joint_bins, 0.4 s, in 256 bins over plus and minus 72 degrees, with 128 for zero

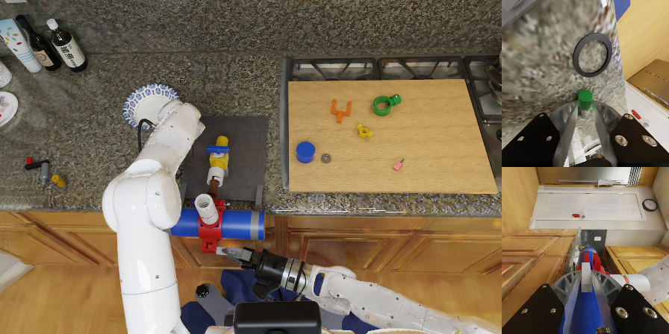R joints 99 37 -152 -125 -60 -5 -11, 277 126 63, 34 94 1, -1 0 100, 14. L joints 153 83 -97 -58 -35 -18 -67, 527 392 18, -6 55 -83, -78 50 38, 23. Camera -12 0 1031, 49 6 -87, 0 -100 -7

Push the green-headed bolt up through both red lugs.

128 128 128 128 128 128 128 0 128 128 128 128 128 128 128 103
